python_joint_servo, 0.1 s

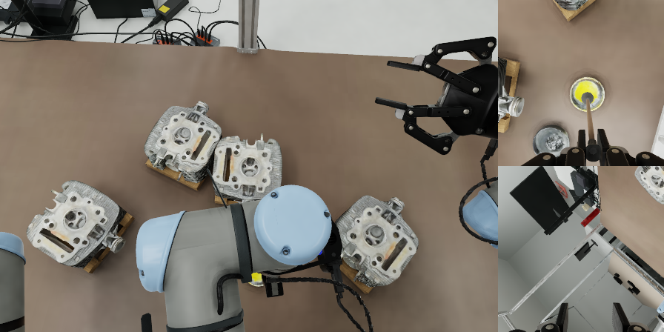R joints 60 -74 113 -2 117 169, 476 -208 518, 36 91 -19, -70 13 -70, 44. L joints -18 -152 -100 -62 -99 2, 289 -74 228, 2 1 -100, -98 -17 -2, 15. Camera 210 -29 846, 40 -1 -92, 4 -100 3
right.servo_j([1.041, -1.298, 1.967, -0.040, 2.037, 2.958])
right.gripper.move(0.044)
left.servo_j([-0.319, -2.646, -1.749, -1.079, -1.728, 0.033])
left.gripper.move(0.015)

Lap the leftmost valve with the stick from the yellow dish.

left.servo_j([-0.312, -2.621, -1.724, -1.127, -1.724, 0.028])
left.gripper.move(0.000)
